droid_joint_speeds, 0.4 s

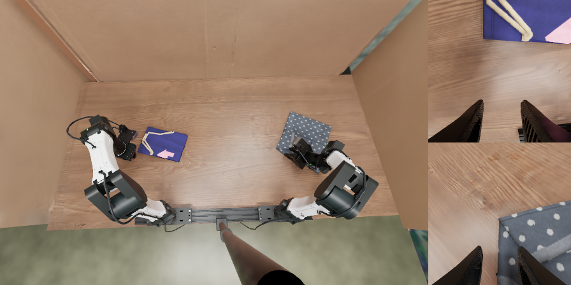R joints -40 98 46 -39 -48 -88, 278 -323 54, 47 54 -70, 74 -67 -2, 36. L joints 31 99 80 -72 -1 44, 259 416 135, -1 0 -100, -21 -98 0, 39. Camera 29 39 930, 33 0 -94, -2 -100 -1

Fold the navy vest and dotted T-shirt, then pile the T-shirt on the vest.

[0.03, 0.10, -0.17, 0.39, 0.00, 0.14, 0.72, 0.00, 0.00, 0.00, 0.00, 0.00, 0.00, 0.57]
